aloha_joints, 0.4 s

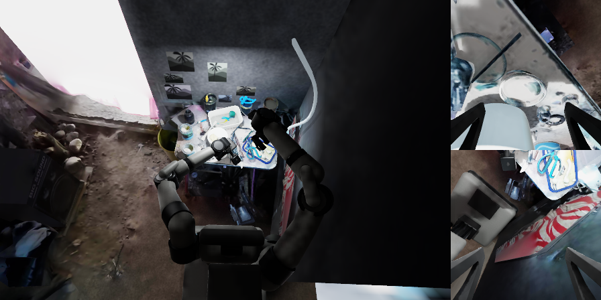R joints -123 33 -89 -79 53 82 -71, 401 -142 398, 1 1 -100, 67 -74 0, 89. L joints -52 20 -62 -82 -45 6 -81, 521 40 46, 15 15 -98, -70 72 0, 85. Camera -102 31 1292, 46 -1 -89, 3 -100 2
[-0.914, 0.344, -1.084, -1.438, -0.784, 0.110, -1.411, 0.94, -2.151, 0.568, -1.559, -1.384, 0.932, 1.436, -1.244, 0.99]

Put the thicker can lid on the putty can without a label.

[-0.903, 0.325, -1.073, -1.385, -0.802, 0.063, -1.388, 0.94, -2.151, 0.568, -1.559, -1.384, 0.932, 1.436, -1.244, 0.99]
